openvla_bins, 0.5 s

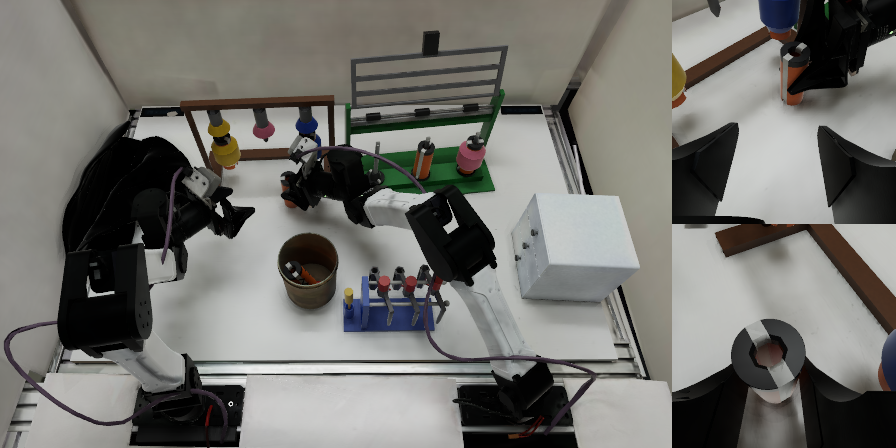R -110 -84 1109, -88 -19 44, 41 -78 47, 38. L -207 -51 1006, 68 -56 48, 73 57 -37, 68. Camera 954, -2 -52 -85

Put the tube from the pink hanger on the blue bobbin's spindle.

149 109 96 128 151 157 0 128 128 128 128 128 128 208
